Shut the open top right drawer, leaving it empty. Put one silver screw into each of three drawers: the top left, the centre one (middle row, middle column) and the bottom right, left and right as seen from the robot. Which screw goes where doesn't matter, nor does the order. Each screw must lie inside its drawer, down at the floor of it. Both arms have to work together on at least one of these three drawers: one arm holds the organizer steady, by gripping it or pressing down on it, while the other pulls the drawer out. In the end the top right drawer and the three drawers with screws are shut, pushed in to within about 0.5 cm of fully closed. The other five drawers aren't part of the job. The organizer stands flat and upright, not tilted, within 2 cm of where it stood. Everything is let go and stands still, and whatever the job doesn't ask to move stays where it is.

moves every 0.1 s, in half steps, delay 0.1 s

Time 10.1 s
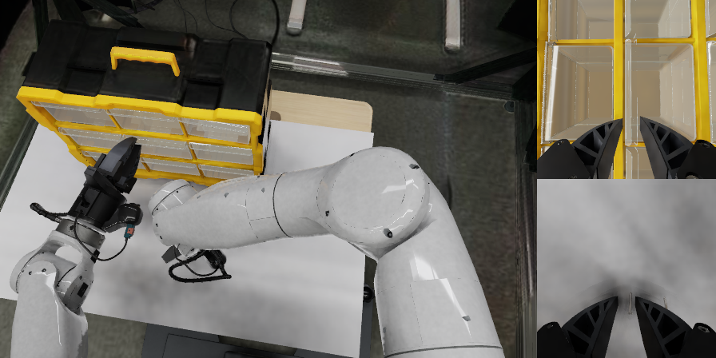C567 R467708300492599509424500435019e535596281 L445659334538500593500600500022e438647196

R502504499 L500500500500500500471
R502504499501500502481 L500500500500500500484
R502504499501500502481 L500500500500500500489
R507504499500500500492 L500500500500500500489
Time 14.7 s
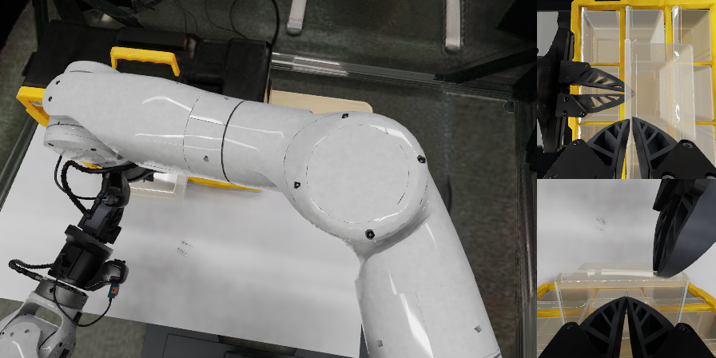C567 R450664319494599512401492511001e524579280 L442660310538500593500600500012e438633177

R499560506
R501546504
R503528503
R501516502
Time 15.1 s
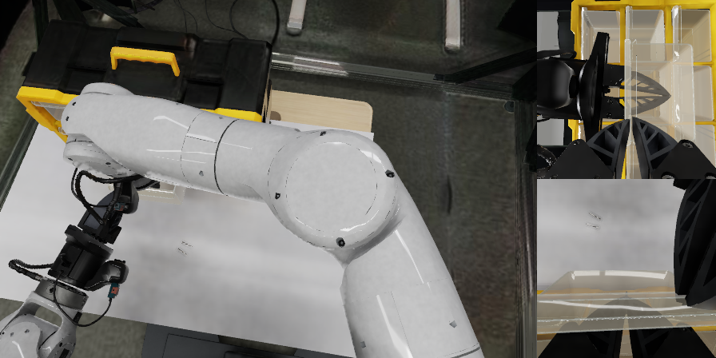C567 R449673320494599511401493512001e521585279 L442660310538500593500600500012e438633177

R501508502500502500515e503516500
R503504500500502500515e503514500
R502500499498500501510
R503500500
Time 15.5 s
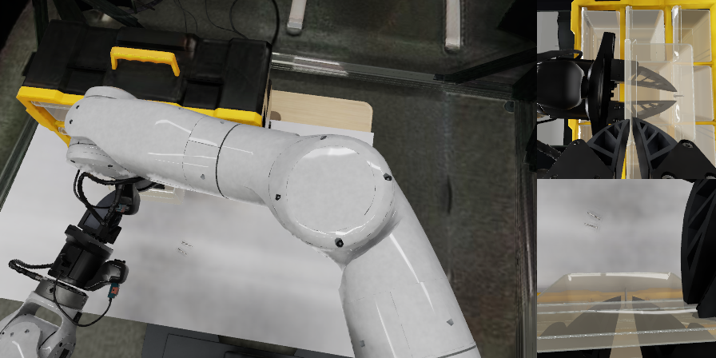C567 R449674320494599511401493512014e521587279 L442660310538500593500600500012e438633177

hold
hold
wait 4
R500486500
R500472497
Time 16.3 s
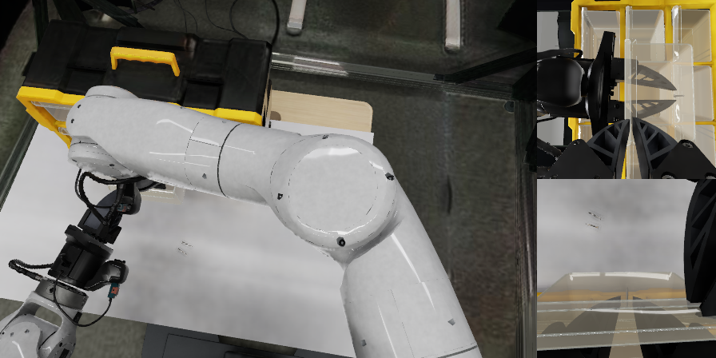C567 R450674319494599511401493512014e522585280 L442660310538500593500600500012e438633177

R502440496
R504418492
R514412491
R524420491
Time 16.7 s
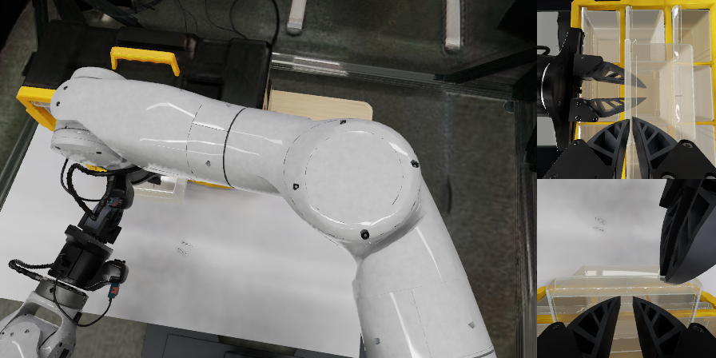C567 R451660318494599511401493511014e527579281 L442660310538500593500600500012e438633177

R554448489
R579472486
R595496483500496500500 L503500513
R594506482502492499500e587464493 L503500526
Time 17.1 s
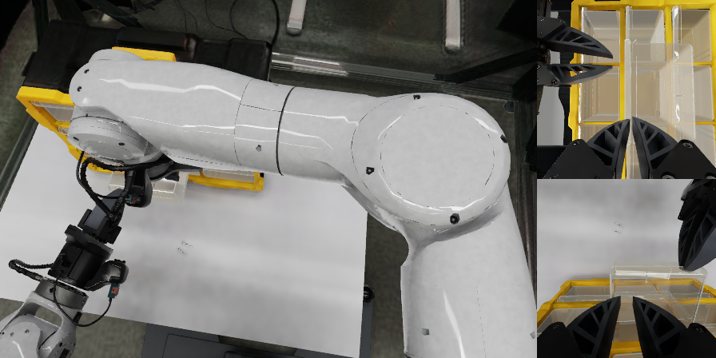C567 R467653314493599511401492509014e542572281 L442660311538500593500600500012e437635179

R578526475502476496500e569472489 L506500555
R562538472503460497500 L510500575
R547550466503452497500 L512500584
R543554464503450497500 L512500584
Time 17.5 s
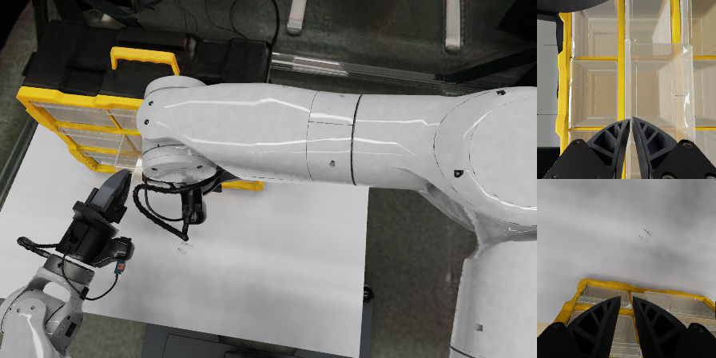C567 R477659310491599512401493484014e554570280 L443660323538500593500600500012e436640186

R533556462502448496500 L508498566
R527558464502450496500 L507498549
R497562468502450499500 L505500527
R477568472502448499500 L503500516
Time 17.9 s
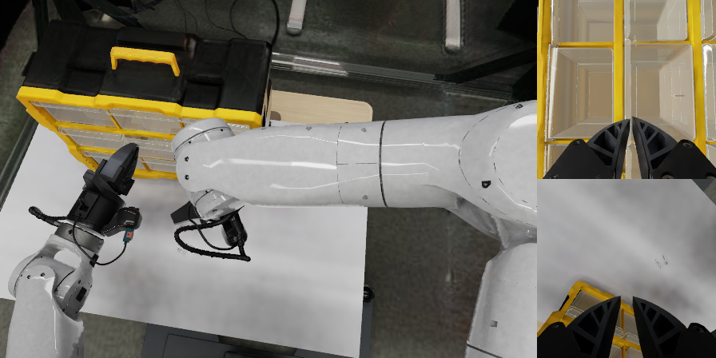C567 R480673303488599511418496443014e557576280 L445660333538500593500600500012e435646194

R454572476503448497500 L501500507500502500517
R444574479503448497500 L501500504500502500517
R439572480503450497500 L500502503500500500513
R443568482502454496500 L498504501
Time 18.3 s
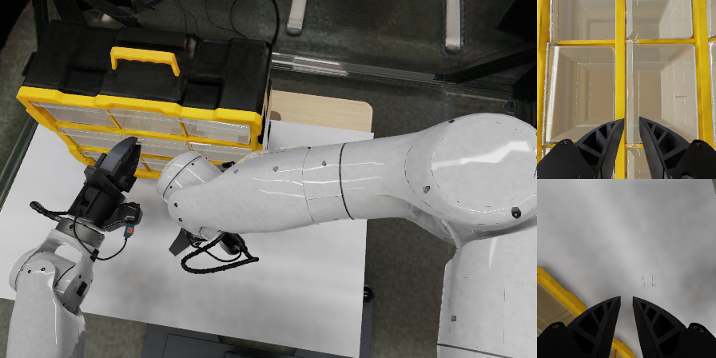C567 R468687299485599508445499417014e548583282 L445659334538499592500600501027e435646195

R457550486500466497505e440514503 L499506493
R474534493502478499505e452496501 L499504486
R493516504503490497500 L496502470
R500504503 L494502458
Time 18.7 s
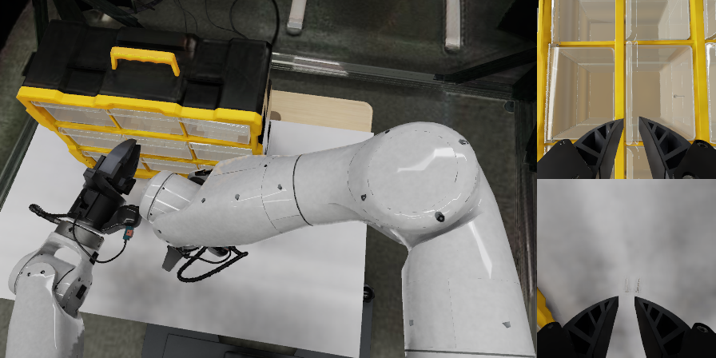C567 R463693297485599506457499410018e541586282 L444659330538499592500600501027e435645193

L493506464
Re487480500 L497506474
Re487480500 L497502487
R502500506 L498502494
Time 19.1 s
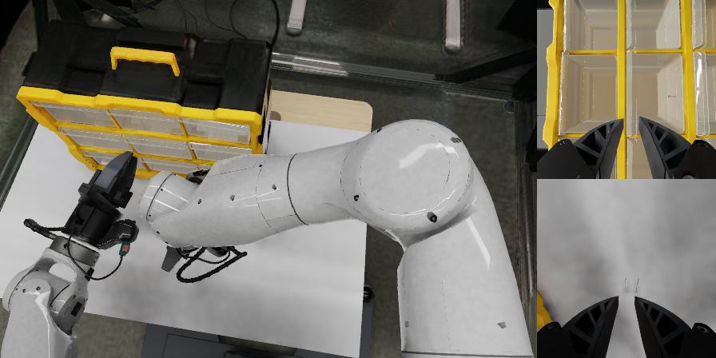C567 R463693297485599507457500410018e539585282 L444659326538500592500600500027e434643189

hold
hold
hold
hold
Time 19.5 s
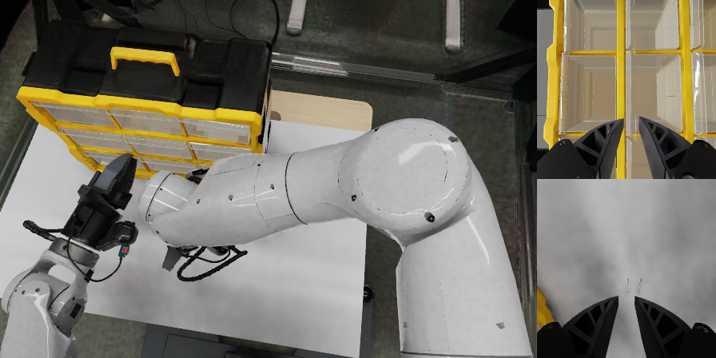C567 R463693297486599507457500410018e539584282 L444659326538500592500600500027e435642188

hold
hold
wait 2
R497512500
R496522501501498502500
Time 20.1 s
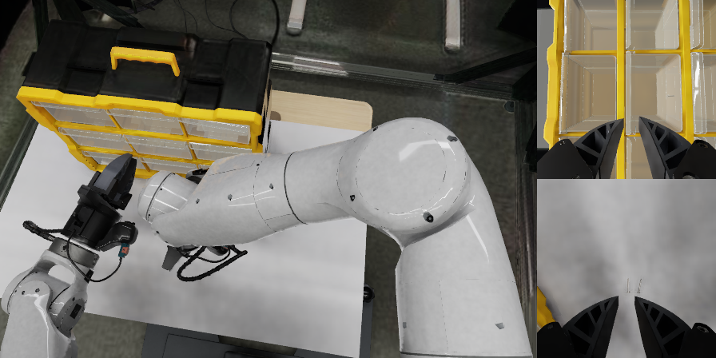C567 R463694298485599507457500410018e537586282 L444659326538500592500600500027e435642188

R492544499
R488558502500496500500
R490556500
R491546502500498500500
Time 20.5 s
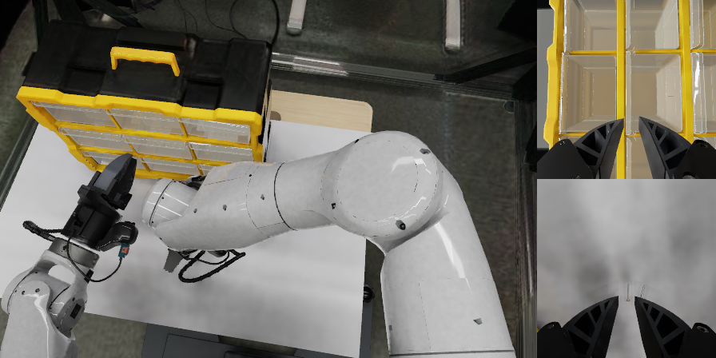C567 R461703298485599507459500409018e535590282 L444659326538500592500600500027e435642188

R493532501
R497520500
R500512500
R499510498
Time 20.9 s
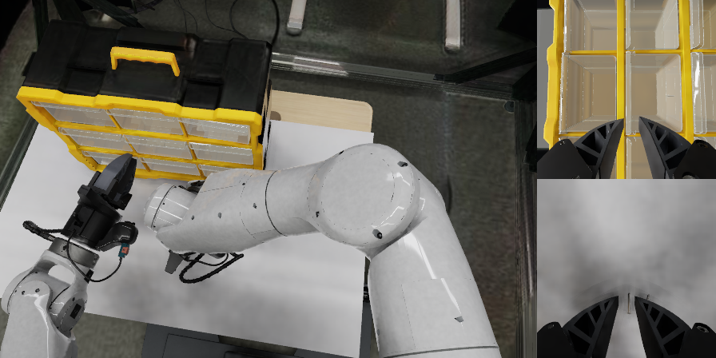C567 R460707299484599507459500409018e533594281 L444659326538500592500600500027e435642188

R499506498
R500500500
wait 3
R500504500
R500510500
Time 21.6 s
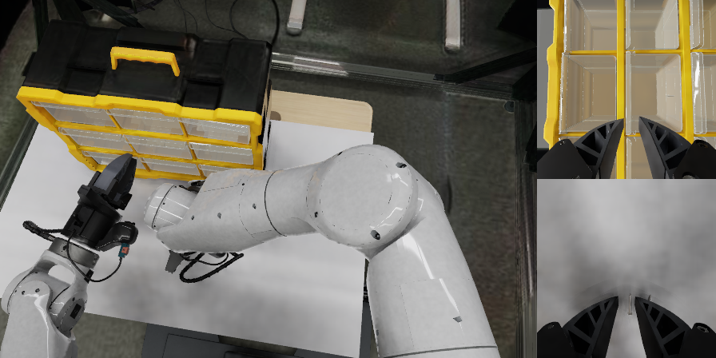C567 R460708299484599507459500409018e532594281 L444659326538500592500600500027e435642188

R502510499
R502510499
R500500500
R500500500
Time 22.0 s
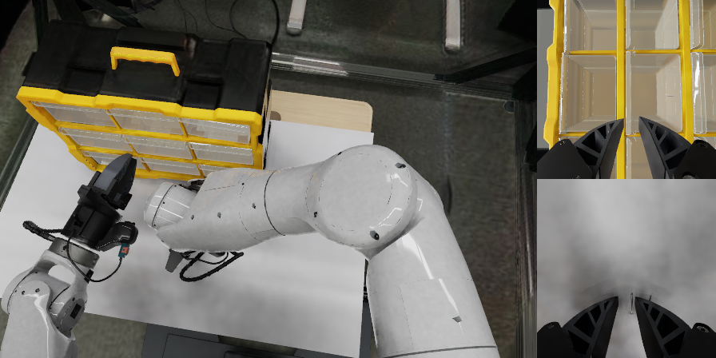C567 R460707299484599507459500409019e532594281 L444659326538500592500600500027e435642188

R500494500
R499494498
R499494498
hold
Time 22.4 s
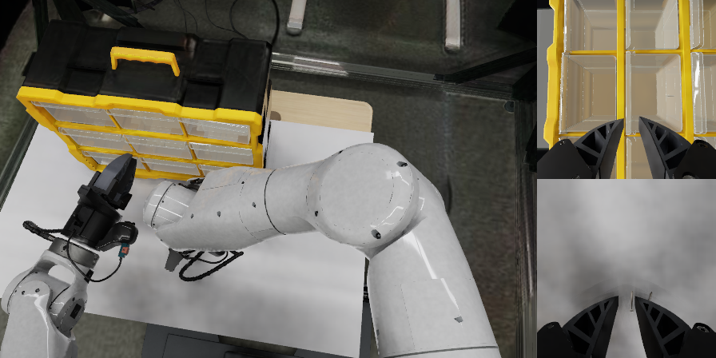C567 R460707299485599507459500409019e532594281 L444659326538500592500600500027e435642188

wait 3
R500504500
R500510500
R500510500
R500508500
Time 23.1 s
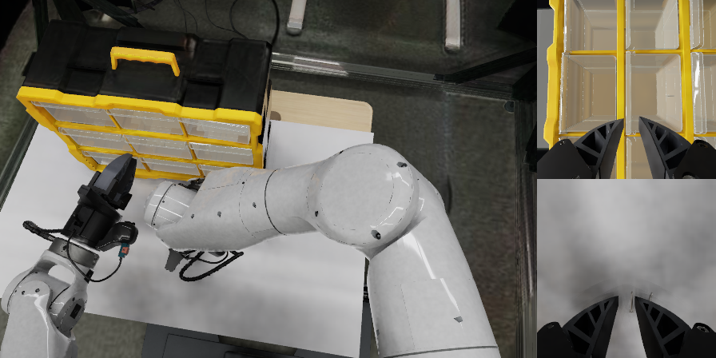C567 R460707299485599507459500409019e532594281 L444659326538500592500600500027e435642188

R500506500
R499506498
R499504498
R499504498
R502504499
R502504499
R502504499
R502504499
R502504499
R502504499
R502504499
R502504499
R502504499
R502504499
R502504499
R502504499
R502502499
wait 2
R500502497500500500481
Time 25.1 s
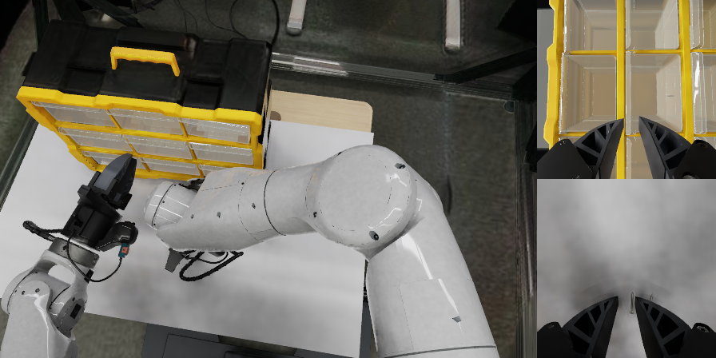C567 R460708299484599507459500409013e532594281 L444659326538500592500600500027e435642188

R502502499500500500481
R503502500500500500493
hold
hold
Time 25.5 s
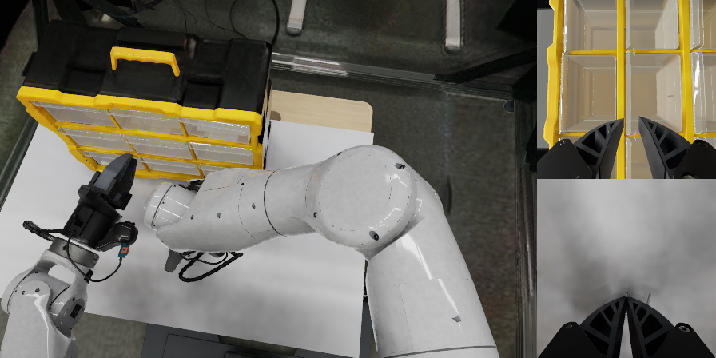C567 R460708299484598507459500409001e533594281 L444659326538500592500600500027e435642188

hold
R503490500
R503478500
R504456502500506500500
R504442505500512500500
R518442509498528501500
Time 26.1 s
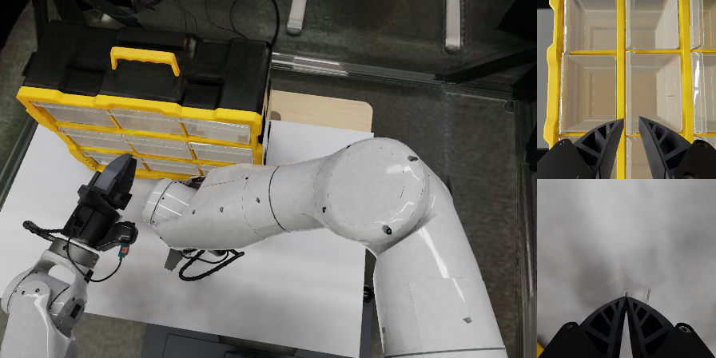C567 R463700300486599508452500412001e537590282 L444659326538500592500600500027e435642188

R530446511498542501500
R537450513497548500500
R537452513497550500500
R537452516498552501500
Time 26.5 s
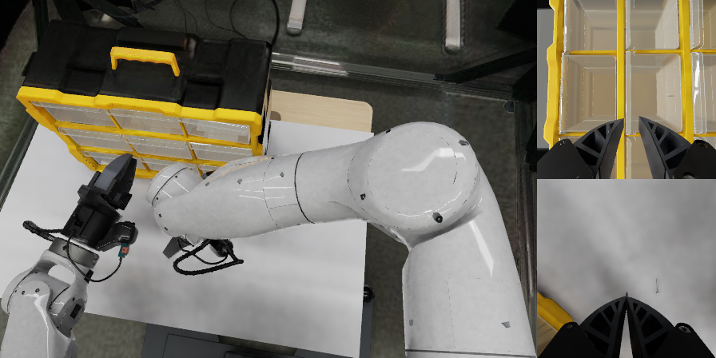C567 R470691302490599510427500432001e543585282 L444659326538500592500600500027e435642188

R535452518498552501500
R528446521497552500500
R519440523497552500500
R512434527498552501500 L510508500
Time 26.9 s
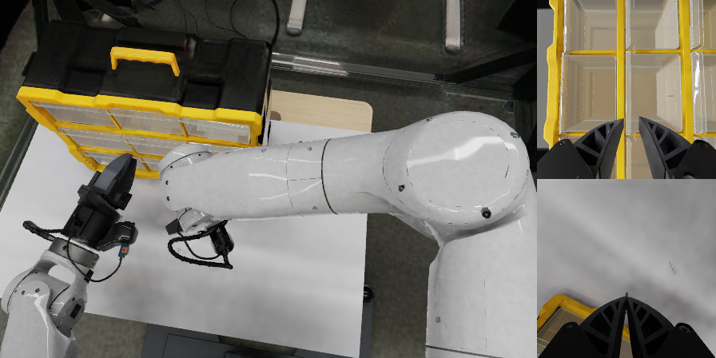C567 R478680307496599511405500470001e549580282 L444659326538500592500600500027e435642188

R510434528498552501500 L519516497
R509434529498550501500 L540534495
R509436529498548501500 L555546494
R506452523501536502500 L565554493
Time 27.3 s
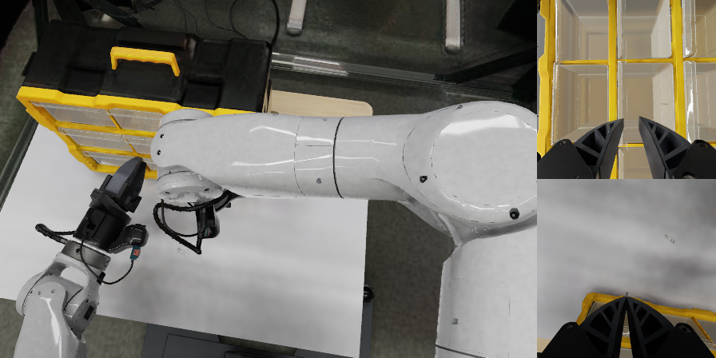C567 R481668312501599510400500505001e550576281 L452666325538500593499600501027e437643189

R501466517501524502500 L567554494
R498482507500510500500 L570556494
R495490504 L570554494
R496496501 L567552494
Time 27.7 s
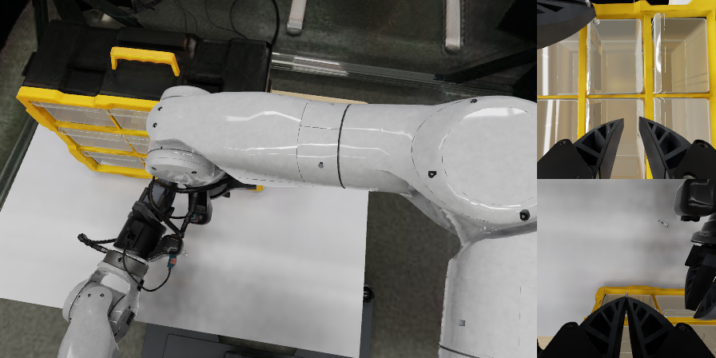C567 R481666313502599510401501513001e550574281 L463676324538500593499600500027e441643190

R496496501 L565550493
R496496501 L549538496
R496496501e496486498 L534524498
R496496501e496486498 L516510500
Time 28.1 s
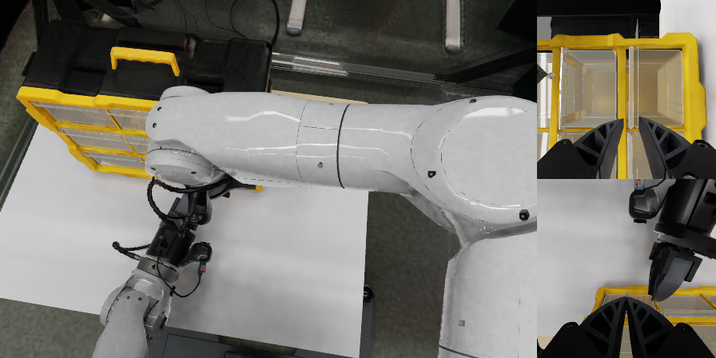C567 R481665313501599510401500512001e550574281 L473684323538500593500600500027e444644192

L508504501
hold
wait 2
L502502506
L503502513
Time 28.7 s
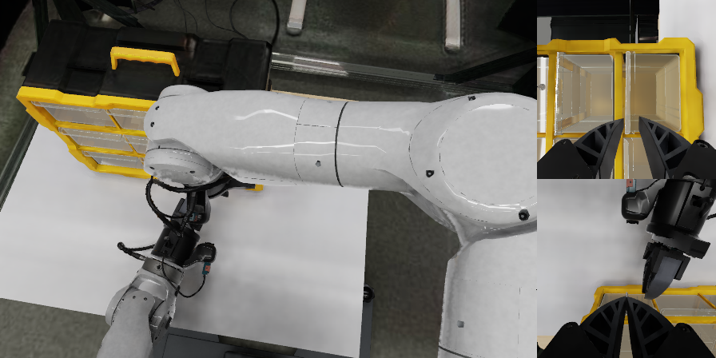C567 R481665313501599511401500512001e549573281 L474684323538500592500600500027e444645193

L505500525
L504500533
L503500532
L502500524
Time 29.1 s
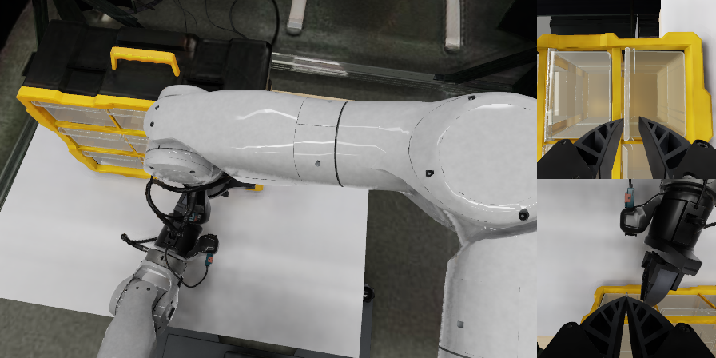C567 R481665313501599511401500512001e549573281 L475684329538500592500600500027e445647197

L500500516
L499500511
L498502504500500500473
L497502503500500500473
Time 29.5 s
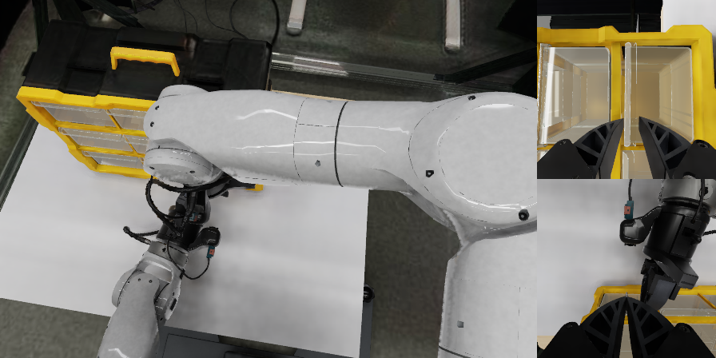C567 R481665313501599511401500512001e549573281 L475684331538500592500600500015e445648198

L497502500500500500485
L498502501500500500491
L498502501500500500491
L498500501498500501491
